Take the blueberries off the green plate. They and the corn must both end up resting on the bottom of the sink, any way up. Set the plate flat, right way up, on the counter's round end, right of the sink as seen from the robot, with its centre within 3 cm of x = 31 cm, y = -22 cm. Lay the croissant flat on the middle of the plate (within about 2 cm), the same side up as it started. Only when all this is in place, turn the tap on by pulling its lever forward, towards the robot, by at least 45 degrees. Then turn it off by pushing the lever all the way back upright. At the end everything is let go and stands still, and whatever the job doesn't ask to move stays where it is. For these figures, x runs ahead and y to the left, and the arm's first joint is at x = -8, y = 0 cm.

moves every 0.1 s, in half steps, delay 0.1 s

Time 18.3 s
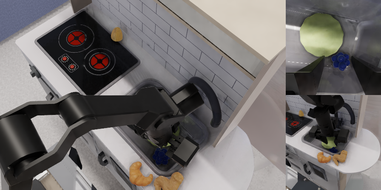C563 R514689311514599505575492434048

R493526559516546505492
R496528539511532503508
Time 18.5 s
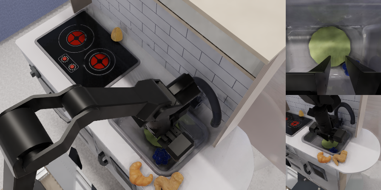C563 R514691318514599508561498421033

R499516517504514501500
R497508505
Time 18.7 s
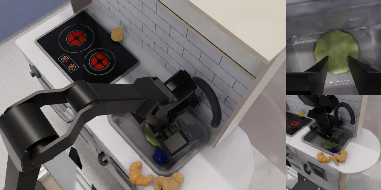C563 R513694321515598510554501416036

hold
hold
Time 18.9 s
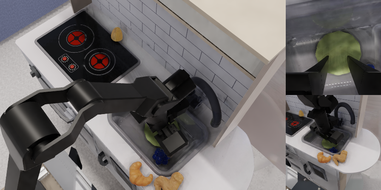C563 R513694322515598510552501415035

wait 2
R499508498
R499520496
